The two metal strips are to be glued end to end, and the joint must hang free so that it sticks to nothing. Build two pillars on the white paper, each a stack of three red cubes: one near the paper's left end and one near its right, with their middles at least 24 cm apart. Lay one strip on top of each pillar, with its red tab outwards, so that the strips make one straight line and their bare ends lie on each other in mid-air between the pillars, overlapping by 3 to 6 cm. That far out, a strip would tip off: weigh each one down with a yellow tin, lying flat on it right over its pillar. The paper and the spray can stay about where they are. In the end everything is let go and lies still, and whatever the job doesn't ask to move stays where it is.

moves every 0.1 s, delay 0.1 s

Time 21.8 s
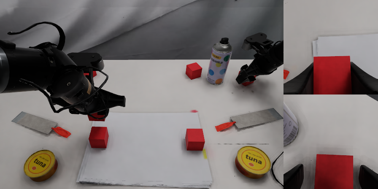C543 R585615392477589540587500549070 L468596340503588547600501493040

R501501504 L497508484
R501501504 L498504492
R501501504 L499500496
R501501504 L499500496
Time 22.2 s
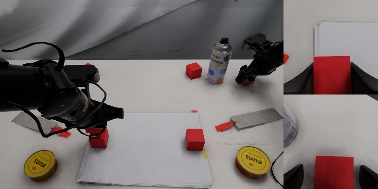C543 R585616393477588541588500548070 L467599335502588547600500496040

R501501503 L499500496
L499500496
L499500497
L499501498
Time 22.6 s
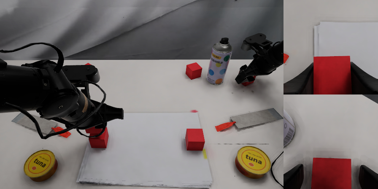C543 R585616394478588542588499548070 L467598334502588547600500496040

hold
hold
hold
hold
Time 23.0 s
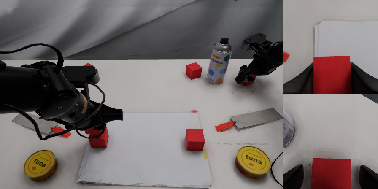C543 R585616394478588542588499548070 L467599334502588547600500496040

R500500500500500500460
R500500500500500500460
R500500500500500500460
R500500500500500500462
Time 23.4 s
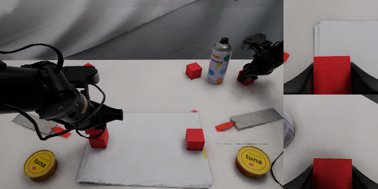C543 R585616394478588542588499548040 L467599334502588547600500496040

R500500500500500500462
R500500500500500500462
R499487497 L500503500
R499474494 L500506500
R493462484497503500490 L500510500
